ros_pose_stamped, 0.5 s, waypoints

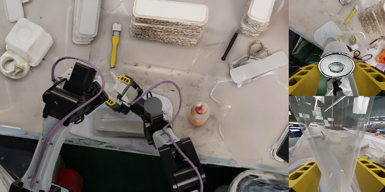R 402 169 111, 35 93 -5, 93 -34 14, 65. L 287 194 293, 31 -4 -95, 74 -61 27, 66. Camera -16 -40 1476, 29 7 -95, 26 -96 1
right_pose: {position: {x: 0.4025, y: 0.1687, z: 0.1115}, orientation: {x: -0.565, y: -0.454, z: -0.593, w: 0.350}}
right_gripper: {position: 0.0647}
left_pose: {position: {x: 0.2866, y: 0.1939, z: 0.2935}, orientation: {x: 0.888, y: 0.430, z: 0.133, w: 0.088}}
left_gripper: {position: 0.0662}

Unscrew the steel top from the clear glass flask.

right_pose: {position: {x: 0.4113, y: 0.1671, z: 0.0829}, orientation: {x: -0.620, y: -0.421, z: -0.536, w: 0.389}}
right_gripper: {position: 0.0941}
left_pose: {position: {x: 0.2818, y: 0.1948, z: 0.2974}, orientation: {x: 0.887, y: 0.430, z: 0.139, w: 0.093}}
left_gripper: {position: 0.0247}
